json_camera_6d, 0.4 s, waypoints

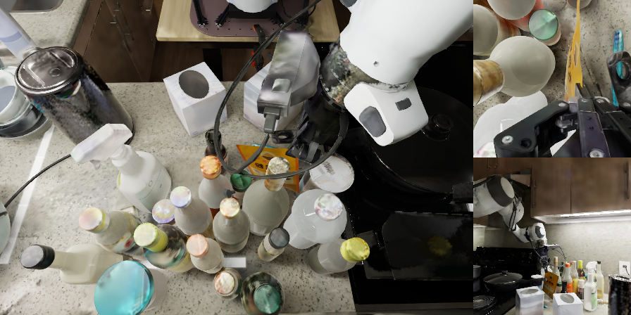R 101 -12 455, -22 45 86, 27 -82 50, 0. Camera 592, 0 -45 -90
{"arm": {"position": [0.101, -0.012, 0.455], "rotation": [-0.937, -0.343, -0.061, 0.269, -0.823, 0.500], "gripper": 0.000}}

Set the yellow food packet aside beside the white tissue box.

{"arm": {"position": [-0.002, -0.090, 0.478], "rotation": [-0.908, -0.413, 0.068, 0.412, -0.856, 0.313], "gripper": 0.000}}
